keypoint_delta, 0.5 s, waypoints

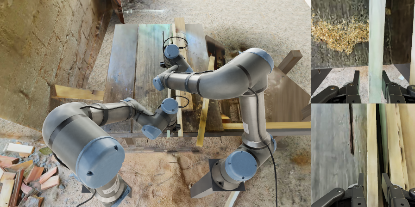R 83 990 857, 3 91 42, 100 -1 -5, 28. L 53 1023 406, 0 100 0, 100 0 -5, 32. Camera 1043, -1 86 50, 100 1 0

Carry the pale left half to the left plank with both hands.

R499501502504500499495501501 L494500499505499500496499501
